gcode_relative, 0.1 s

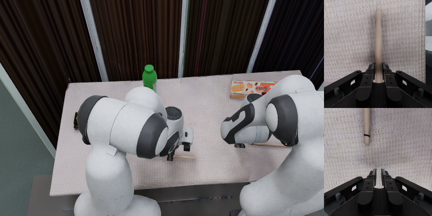R 351 -257 48, -1 1 -100, -99 14 1, 12. L 321 52 43, 0 0 -100, -99 17 0, 14. Camera -263 142 1229, 58 -5 -81, -9 -100 0

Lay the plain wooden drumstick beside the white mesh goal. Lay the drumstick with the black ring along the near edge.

T1 G91 G1 X-0.5 Y-14.1 Z1.4 A0.0 B0.0 C0.0 S48.0
T2 G91 G1 X-2.8 Y14.7 Z0.7 A0.0 B-0.1 C0.9 S0.2
